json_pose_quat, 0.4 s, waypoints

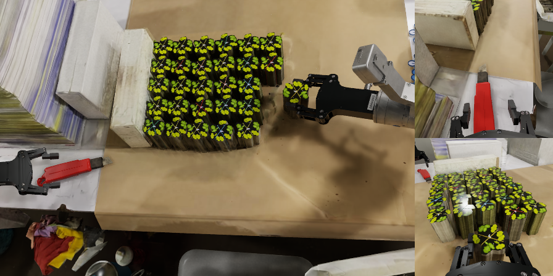R 462 -191 67, 28 94 -20, 96 -29 1, 42. L 316 319 49, 23 -79 -57, -96 -28 0, 59. Camera 152 -195 708, 32 25 -91, 7 -97 -24
{"right": {"position": [0.462, -0.191, 0.067], "rotation": [0.374, -0.620, -0.466, -0.508], "gripper": 0.042}, "left": {"position": [0.316, 0.319, 0.049], "rotation": [0.277, 0.709, -0.534, 0.369], "gripper": 0.059}}

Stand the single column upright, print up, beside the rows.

{"right": {"position": [0.461, -0.191, 0.059], "rotation": [0.376, -0.622, -0.465, -0.505], "gripper": 0.000}, "left": {"rotation": [0.277, 0.709, -0.533, 0.368], "gripper": 0.058}}
